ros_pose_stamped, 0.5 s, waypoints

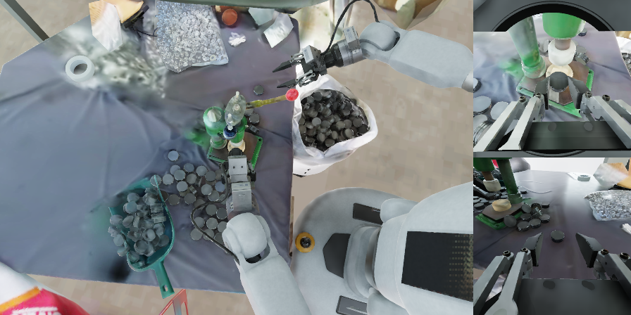R 380 -447 65, 82 43 -38, 46 -89 0, 53. L 441 -182 60, 29 -77 -57, -94 -35 0, 31. Camera 374 58 934, 7 -25 -97, -96 -27 0
right_pose: {position: {x: 0.3799, y: -0.4466, z: 0.0653}, orientation: {x: -0.806, y: -0.198, z: -0.543, w: 0.133}}
right_gripper: {position: 0.0534}
left_pose: {position: {x: 0.4413, y: -0.1819, z: 0.0602}, orientation: {x: 0.726, y: -0.507, z: 0.382, w: 0.265}}
left_gripper: {position: 0.0310}

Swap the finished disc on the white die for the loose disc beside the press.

right_pose: {position: {x: 0.3790, y: -0.4472, z: 0.0655}, orientation: {x: -0.805, y: -0.197, z: -0.543, w: 0.131}}
right_gripper: {position: 0.0544}
left_pose: {position: {x: 0.4428, y: -0.2023, z: 0.0562}, orientation: {x: 0.727, y: -0.506, z: 0.380, w: 0.265}}
left_gripper: {position: 0.0122}
